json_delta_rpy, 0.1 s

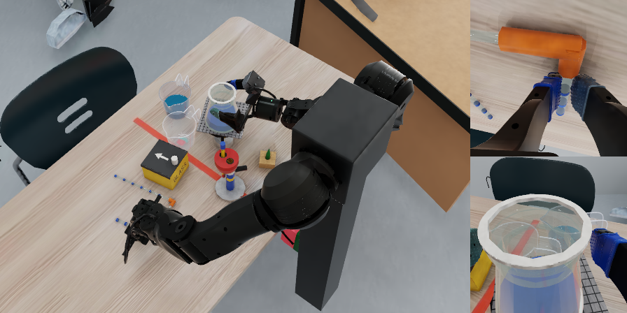R 382 -118 187, 94 29 -16, 30 -95 1, 89. L 363 240 14, 42 -3 -91, -21 97 -13, 10. Camera -186 544 1206, 35 -44 -83, -78 -63 1

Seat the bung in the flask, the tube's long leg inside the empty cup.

{"right": {"position": {"x": -15.7, "y": -2.8, "z": 1.1}, "rotation": {"roll": -0.4, "pitch": 0.1, "yaw": 0.5}, "grip": 0.98}, "left": {"grip": 0.00}}
